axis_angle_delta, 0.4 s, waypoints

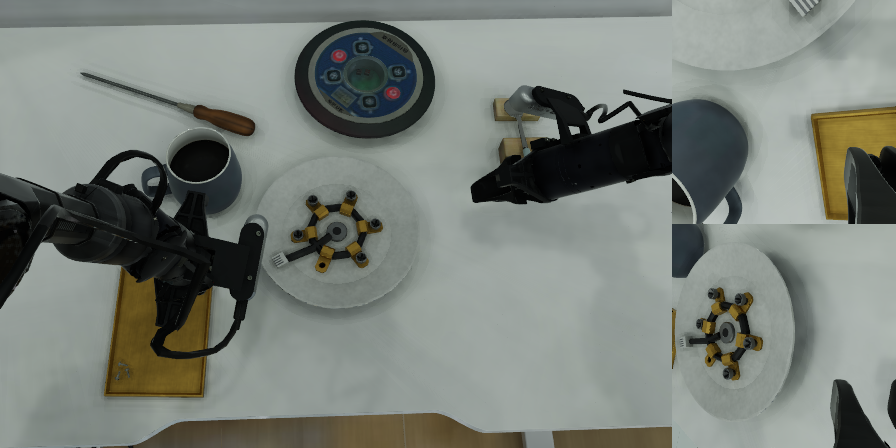R 389 -184 88, 15 64 -76, 27 -76 -59, 26. L 306 160 79, 21 -9 -97, -95 24 -22, 12. Camera 8 34 863, 41 -4 -91, -5 -100 2

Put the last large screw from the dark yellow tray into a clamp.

right position: 0.0 0.0 0.0; rotation: -0.51 -0.86 0.06 0.1; gripper: 2.6
left position: 0.5 -3.0 0.6; rotation: -0.54 -0.04 0.84 30.1; gripper: 0.0
